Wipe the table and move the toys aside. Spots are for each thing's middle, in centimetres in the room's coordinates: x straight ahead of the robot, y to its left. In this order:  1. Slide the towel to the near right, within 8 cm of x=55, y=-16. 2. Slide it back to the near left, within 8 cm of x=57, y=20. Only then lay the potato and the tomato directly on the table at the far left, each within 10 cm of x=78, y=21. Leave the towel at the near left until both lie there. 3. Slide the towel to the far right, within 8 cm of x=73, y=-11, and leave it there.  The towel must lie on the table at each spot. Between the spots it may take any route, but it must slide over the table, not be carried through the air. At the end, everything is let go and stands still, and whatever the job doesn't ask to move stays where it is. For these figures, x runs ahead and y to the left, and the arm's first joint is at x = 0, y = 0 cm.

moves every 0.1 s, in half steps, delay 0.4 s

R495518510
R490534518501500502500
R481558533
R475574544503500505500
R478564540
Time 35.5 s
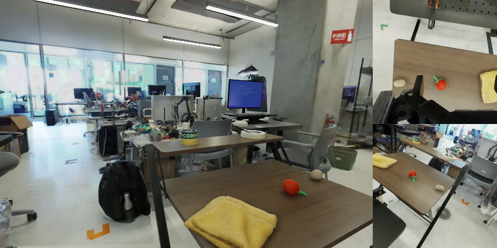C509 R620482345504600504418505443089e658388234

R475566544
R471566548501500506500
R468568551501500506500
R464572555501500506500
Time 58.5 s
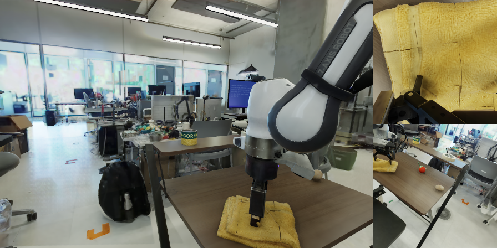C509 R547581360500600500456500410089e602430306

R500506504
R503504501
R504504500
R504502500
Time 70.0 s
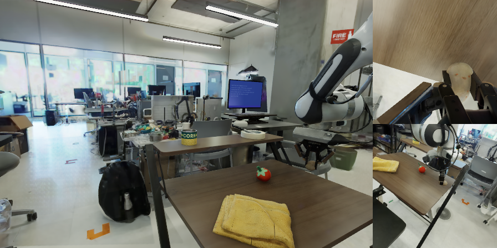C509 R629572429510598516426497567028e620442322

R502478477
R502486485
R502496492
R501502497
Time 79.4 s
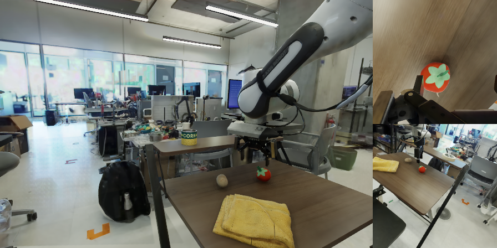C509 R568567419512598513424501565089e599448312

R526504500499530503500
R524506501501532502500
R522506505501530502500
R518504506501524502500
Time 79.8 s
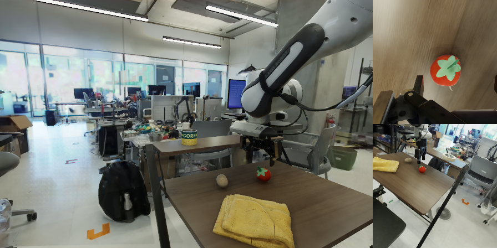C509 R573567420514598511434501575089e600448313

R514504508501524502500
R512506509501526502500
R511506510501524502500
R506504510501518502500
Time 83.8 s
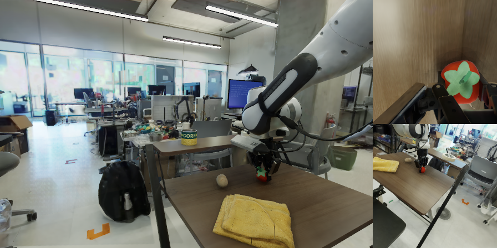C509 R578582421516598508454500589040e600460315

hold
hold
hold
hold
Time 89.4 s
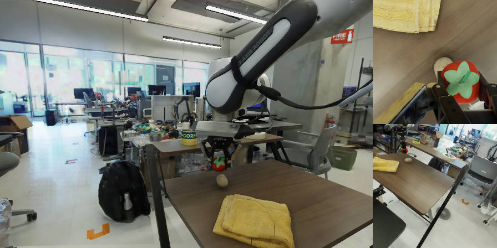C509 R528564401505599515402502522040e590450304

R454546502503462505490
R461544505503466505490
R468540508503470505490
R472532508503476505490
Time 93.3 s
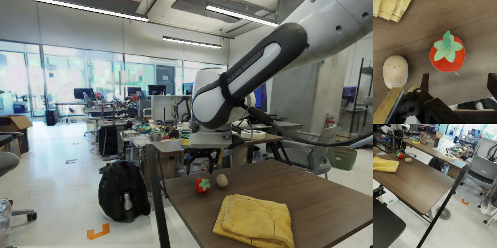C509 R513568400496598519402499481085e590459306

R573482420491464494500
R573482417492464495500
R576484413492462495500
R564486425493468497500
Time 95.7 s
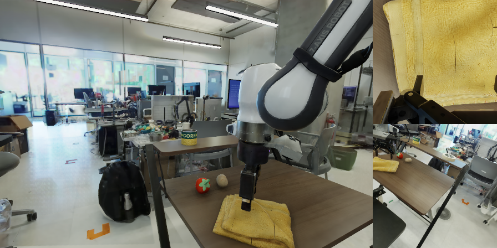C509 R543573362500600500455500411089e604427305

R516490495
R514490496
R511492495
R505494497
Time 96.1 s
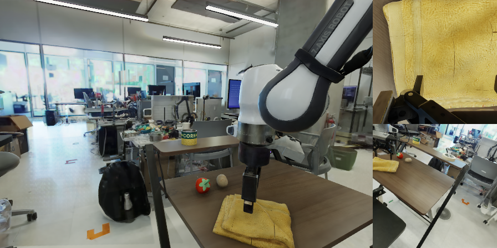C509 R544573362501600500456500410089e604426305

hold
hold
hold
R498504501
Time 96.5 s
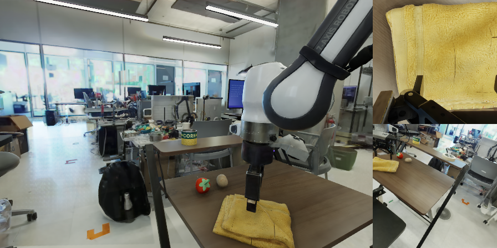C509 R546572361500600500456500410089e605425304

R498504501
R498504501
R497504502
R497504502
R497504502
R497504502
R495524503500494500500
R493544504500490500500
R493556504500490500500
R493562507500492500500
R492554510
R491544512
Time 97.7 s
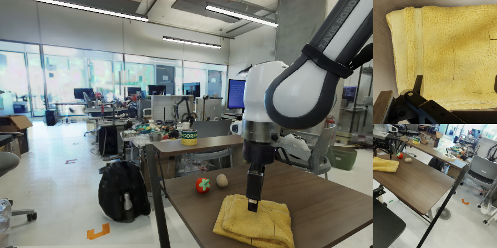C509 R546573361500600500457500410089e605426305

R491530512
R493520511
R502516515
R509512518
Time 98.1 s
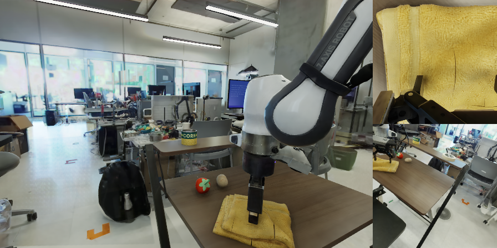C509 R546580360500600499459499409089e604430306

R522512528500500500500
R537512541
R555514555
R569514566500502500500
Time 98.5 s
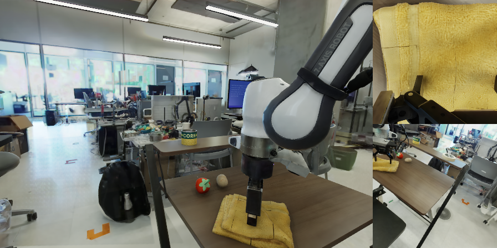C509 R545581361500600499460499408089e604431307

R572514575
R573514580
R561514572
R557514573
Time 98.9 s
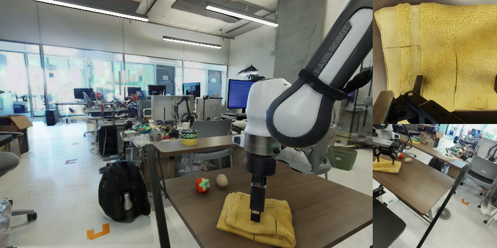C509 R551580366500600500459500409089e607431309

R553512573
R547512568
R551512572
R552512576
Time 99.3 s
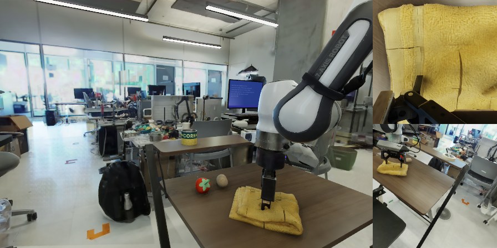C509 R562581377499600501458500409089e612432314

R548512569
R548512574
R549512575
R543512570
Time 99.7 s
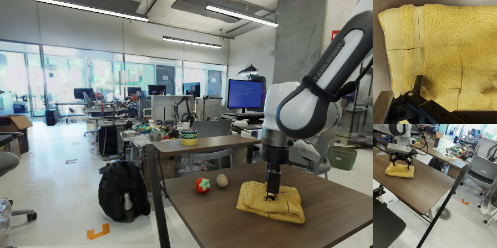C509 R569581387499600502458501409089e616434317

R545512573
R545512576
R540512572
R541514573
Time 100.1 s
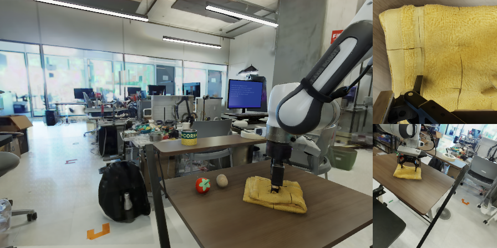C509 R578581398500600502459502409089e620438320

R539514570
R534514566
R529512558
R522512550
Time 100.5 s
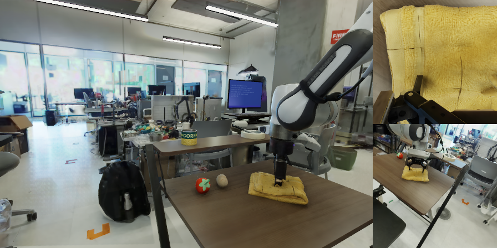C509 R585581408500600502459502409089e624442324

R515512540
R510512531
R506512525
R504512518
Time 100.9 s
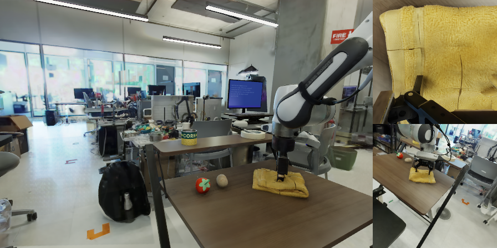C509 R591581417501600502459502409089e627447326

R503510517
R505510516
R506510517
R504510514
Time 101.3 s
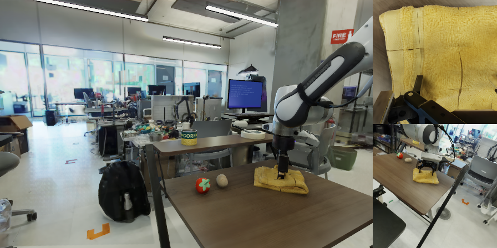C509 R594581421501600502459502409089e628451327

R501510509
R498510504
R496510500
R494510499
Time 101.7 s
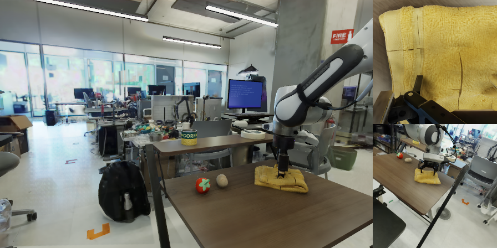C509 R595581424501600502459502409089e629453328

R494508499
R494508499
R496506498
R496506498
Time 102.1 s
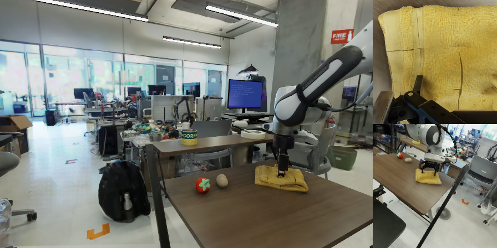C509 R595581424501600501459501409089e629454328

R498506497
R498504497
R500504496
R500504496
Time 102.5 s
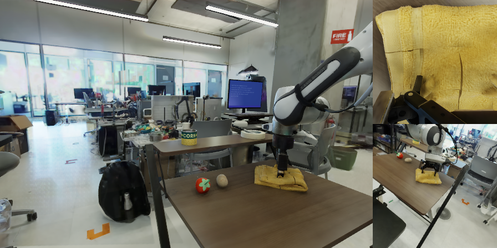C509 R595582425500600500459500409089e629455328

R500504496
R500504496
R500504496
R500504496
R500502496
R500502496
R500502496
R500476496
R500450496
R500414496
R504382495
R514358484
R524346471
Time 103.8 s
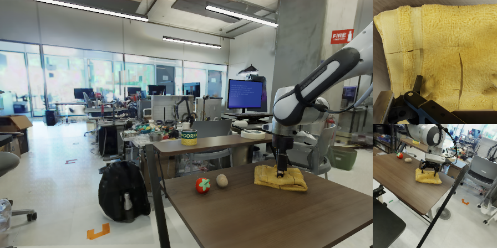C509 R595582425500600500459500409089e629455328

R534354448
R542368431
R538402436
R532430449
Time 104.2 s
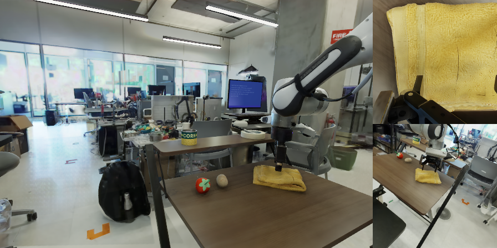C509 R593570425499600500459500409089e630447326

R524452466
R520466478
R514472489
R510480494
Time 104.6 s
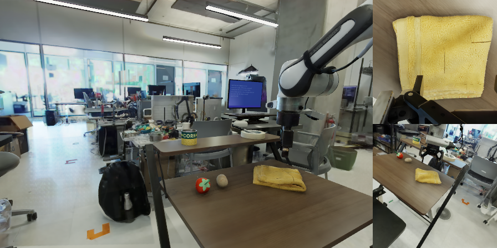C509 R596558419499600499459499409089e632435323

R506488499
R503496501
hold
R500506504
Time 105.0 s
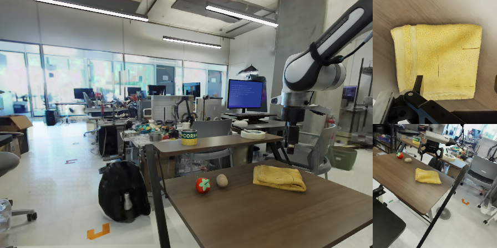C509 R598554417500600499459499409089e633430320

R499504506
R500504507
R500504507
R500504507
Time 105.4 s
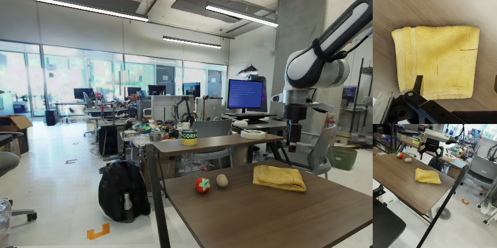C509 R598553416500600499459499409089e633428319

R499504506
R497504507
R497504507
R497504507
R496504505
R498502504
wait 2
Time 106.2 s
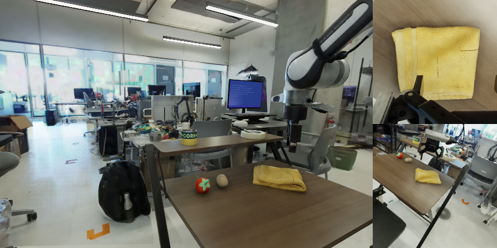C509 R598553416500600499459499409089e633428320

hold
hold
hold
hold
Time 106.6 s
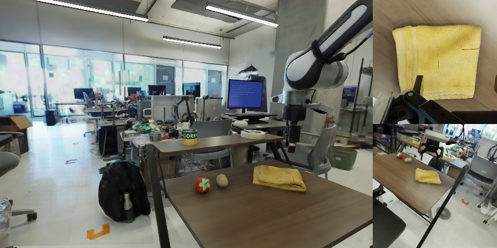C509 R598553417500600500459500409089e633429320

hold
hold
hold
hold
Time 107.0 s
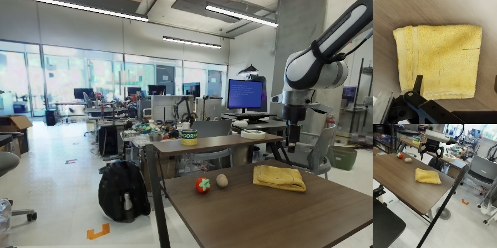C509 R598553417500600500459500409089e633429320

done
